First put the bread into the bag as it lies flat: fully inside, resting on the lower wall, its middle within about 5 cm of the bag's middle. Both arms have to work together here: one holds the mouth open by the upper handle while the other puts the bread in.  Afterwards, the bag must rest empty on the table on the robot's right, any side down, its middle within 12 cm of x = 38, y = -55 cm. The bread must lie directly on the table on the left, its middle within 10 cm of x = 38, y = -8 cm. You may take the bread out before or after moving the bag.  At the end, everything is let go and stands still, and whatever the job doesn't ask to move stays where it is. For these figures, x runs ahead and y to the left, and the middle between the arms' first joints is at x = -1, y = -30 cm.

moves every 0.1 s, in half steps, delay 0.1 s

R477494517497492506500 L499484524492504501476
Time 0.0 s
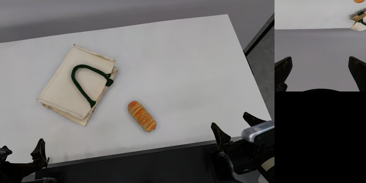C566 R564645291471546584405493471100 L418650274492553584402511484094

R455490532494482511500 L499468548484506502476
R443486542494478513500 L497454562482508501488
R435488547494478515500 L497452576483510504500
R430490548494478515500 L498458583484510502500
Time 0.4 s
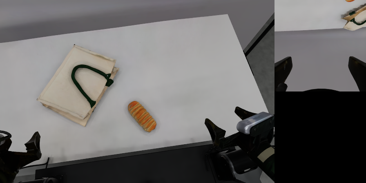C566 R557644296460548578409486462100 L418645282494562578401508486076

R433492545494480513500 L498466581486508502500
R431498544494482513500 L500474583486508502500
R431504544492480515500 L501480587486508502500
R451504531495490509500 L503486563492506501500
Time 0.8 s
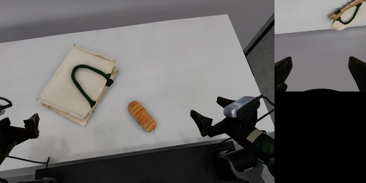C566 R546644303447548570415475453100 L417642295496571570401506489076

R454502528497494508500 L503488559494506501500
R447510529495496507500 L504496567492508501500
R436520537493496507500 L504502585490508503500
R436522535493496509500 L506504586490508503500
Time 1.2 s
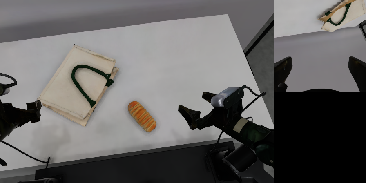C566 R537646307441549564419469449100 L417642305498576565400504492076

R435530533493496507500 L508512586490508501500
R435536529491494505500 L508518586490508501500
R438536525491496507500 L508520584490508503500
R440542522493496503500 L512528583490508503500
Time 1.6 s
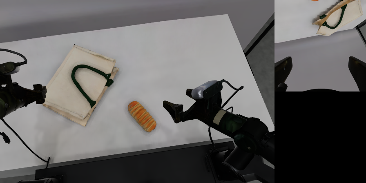C566 R525653312438552559422463450100 L418647319500583556400503495076

R442548522494498501500 L512530583490508501500
R445550518496498499500 L511532578492508501500
R449556515497500495500 L511540574492508501500
R454562511497502495500 L513546575492508501500
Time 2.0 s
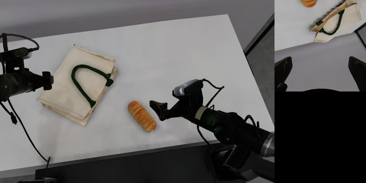C566 R517662314438556555422462451100 L418653330501586551400502498076

R458560510499502494500 L516546571492506501500
R464564509503502490500 L516550567492506501500
R469568506506502489500 L517552565492506501500
R473568504506502487500 L515552561492506501500
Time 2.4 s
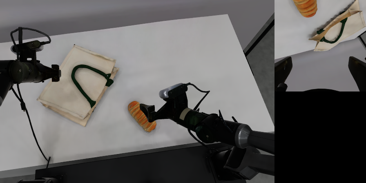C566 R511673315442560555419465453100 L420663340502590544400502501076

R480570501508502485500 L516558559494508501500
R484574500511502481500 L516562557494508501500
R488570498513502482500 L516562555494508501500
R496568497517502480500 L517564551494506501500
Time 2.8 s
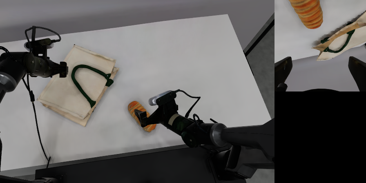C566 R508686314448563557416474453100 L422674348503593538400502504076

R501566496519500481500 L517566547494506501500
R503560496519500481500 L518562543494506501500
R504540499514500486500 L514542530496506501500
R506528499514498488500 L512534526
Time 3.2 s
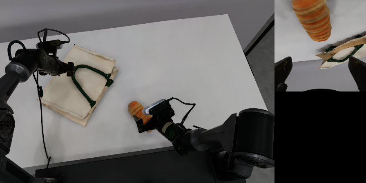C566 R507696313455564562414487451100 L424685353504595532400502506076

R506524501514498488500 L511530524500504500500
R506522501514498488500 L511530524500504500500
R506520499512496490500 L511528520
R506514501511498494500 L512522518500504500500
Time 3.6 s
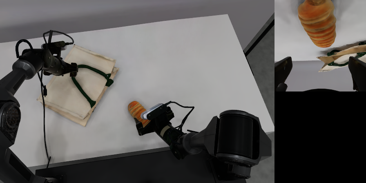C566 R508700313458563566413494450100 L425690355504595530400502507076

R504512501509498493500 L510516518
R504512499509498493500 L510514516500504500500
R506512499507498493500 L510512516
R506510501507498495500 L510514514
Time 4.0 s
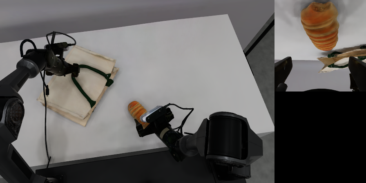C566 R509702312459562567414498449100 L425693357504596529400501508076

R504508501507498495500 L510512514
R504506501507498497500 L508506511
R504502501 L506502511
L507498509
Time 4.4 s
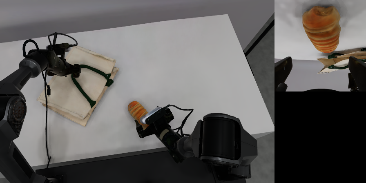C566 R509703313459561568414501448100 L425695357504596528400501509076

L507498509
R504502501 L507498509
L507498509
L505498507
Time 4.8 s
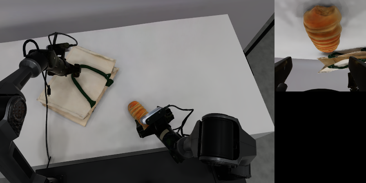C566 R509703313460560569414502448100 L426695358504596529400501509076

L505498505
hold
hold
hold
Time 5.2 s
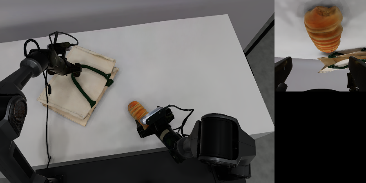C566 R509703313460560569414502448100 L426695358504595530400501510076

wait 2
R498520488500502500500 L499520508498500500491
R495540477 L499542518498502500491
R500552476 L499554522498502500489
R501552482 L499558522500502502492
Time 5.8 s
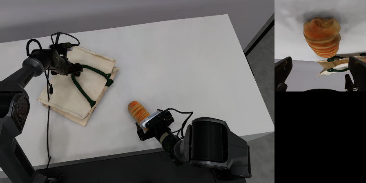C566 R510709309461561569415504447100 L427700360505596529401502511064

R499544490499504504500 L496548516
R495538493499504506500 L496540512
R491532495 L495532507
R490530499 L495530503
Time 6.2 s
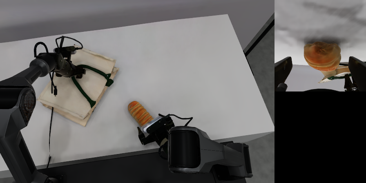C566 R512717308462561570413504450100 L427708363505596529401502511061

R488518498 L494520501
R488508498 L494516497
R488502498499498504491 L495514495498500502491
R488500498499498504491 L495512493498500502491
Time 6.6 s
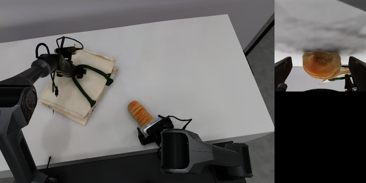C566 R511719308462560570413503450096 L427709364505595530401502511056

R490500499500498502482 L493514493496500501482
R490500499500500502482 L493514491496500501482
R492500499500500502482 L495512491496500501482
R496500499500500502482 L495506493498500500482
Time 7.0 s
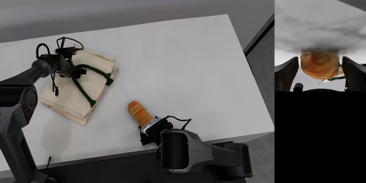C566 R510719308461560570414502450071 L427710363505595530401502511032

R498500500500500500482 L495506493498500500482
R500500500500500500482 L495506495498500500485
R500500500500500500482 L497506493498500500488
R500500500500500500482 L499504494498500500490
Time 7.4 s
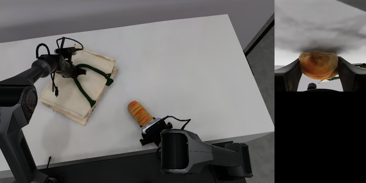C566 R510719308461560570414502450057 L427710363505595530401501511014

R500500500500500500491 L501504494498502500495
R500500500500500500491 L501504494498502500495
R493478507500488500491 L503464490498500500494
R486458516500474500490 L506426487498496502490
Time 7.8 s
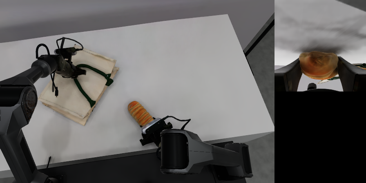C566 R509718308460560569414502449057 L427710363505595530401502511014

R480452523500466500490 L508402485
R478456529502464498490 L512392488500494500490
R478464525504470501490 L515400496504494501490
R476472525504470501490 L516394502506494499490
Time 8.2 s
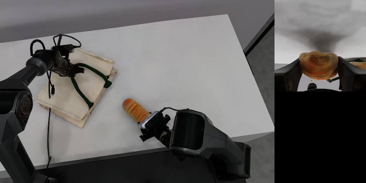C566 R505711313447560560426501433057 L427697359503597526400501509013

R474478526502468498490 L518388503506492499490
R474480526502470498490 L518394505508492499490
R470480528502470498490 L520394503508492499490
R467480530502470500490 L520400501508492499490
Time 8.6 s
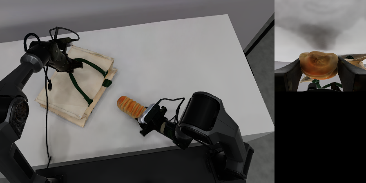C566 R502709317439560552436500424057 L429686358503597525400501506013

R470480528502472500490 L520406499508492499490
R479484519502478500490 L516422502508494499490
R488488510504488499490 L516430502508496499490
R495492505502494498490 L514434504510496499490
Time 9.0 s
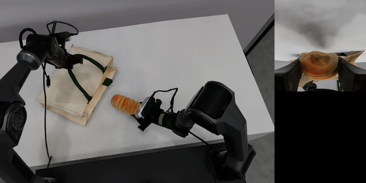C566 R498708320433560543446499416057 L431678356502597525400501503013

R499492506 L514436504510496499490
R499490508 L514440504510496499490
R499490508 L513442506510496497490
R499490508 L513444506510496497490
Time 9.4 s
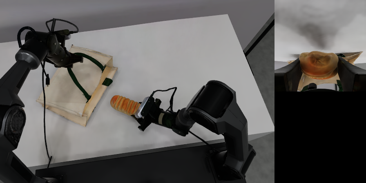C566 R498708320433561542446500416057 L432675355501597525400500503013

R499492506 L513444506510496497490
R499496504 L513442506510496497490
L513446508510496497490
L511452510510496497490
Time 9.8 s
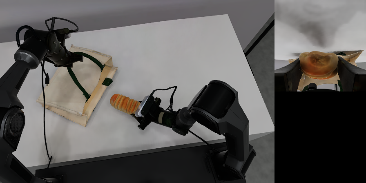C566 R497707321433560543446500416057 L433672354501597525400500502013

L510456512510496497490
L508460511510498497490
L508460511510498497490
L508460513510498497490
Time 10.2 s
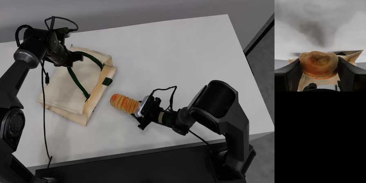C566 R497707321433560543446500416056 L433670354501597526400501501013

L508466511510498499490
L505478507506498499490
L503490505
L500496502
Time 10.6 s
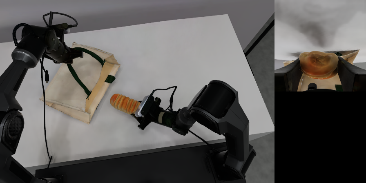C566 R497707321433560543446500416056 L434667355501596529400501500013

hold
hold
hold
R482502524502496502490
R463504547503492507490
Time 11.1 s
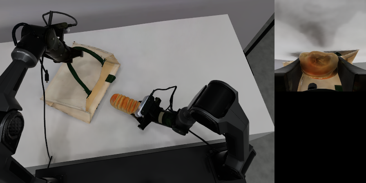C566 R497707322432560543447501415056 L434667356501596529400501500013

R458508554503492507490
R452514552501492504490
R448520549499492504490
R451520541497494504490
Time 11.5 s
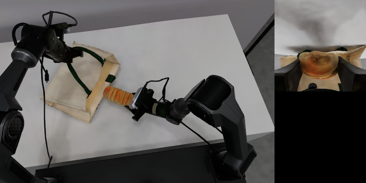C566 R486707333427554541452502412056 L434667356501596529400501500013

R448520537497496504490
R440520536497498504490
R445520530497498504490
R440520526497500506490
